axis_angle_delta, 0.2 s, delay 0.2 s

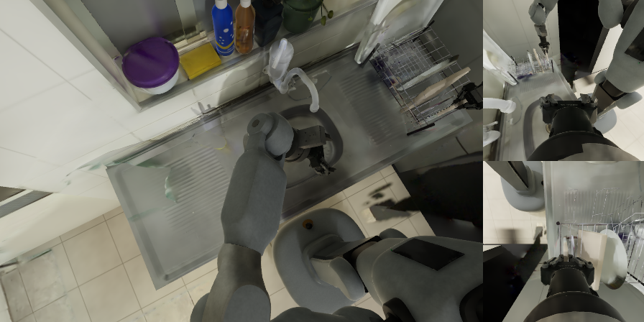R 346 -539 162, 1 -15 -99, 100 -1 1, 14. L 388 15 312, -29 -66 -69, -91 41 0, 85. Camera 362 340 1076, 17 -10 -98, -46 -89 1

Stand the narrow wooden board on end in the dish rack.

right position: 0.0 0.0 -0.2; rotation: 0.23 0.94 0.25 0.4; gripper: 3.8
left position: 0.0 0.0 0.0; rotation: -0.53 0.61 0.59 0.2; gripper: 8.6
